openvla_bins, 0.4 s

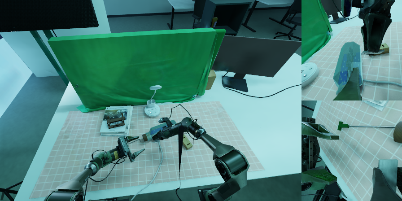R 30 225 789, -78 44 45, 53 8 84, 22. L -65 248 744, 87 -24 43, 44 78 -45, 70. Camera 916, -2 -66 -75

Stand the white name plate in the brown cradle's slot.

116 128 121 123 127 137 45 128 128 128 128 128 128 180
